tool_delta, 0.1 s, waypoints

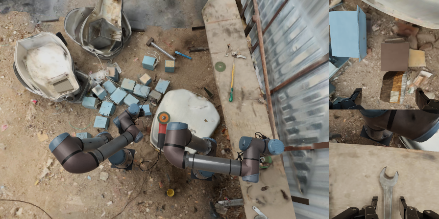R 539 1279 113, 0 100 -1, -18 1 98, 38. L -264 1548 397, -21 98 0, 15 3 -99, 87. Camera 1615, 0 95 30, 100 0 0

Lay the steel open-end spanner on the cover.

R500500505500500500499 L501500500500500500501
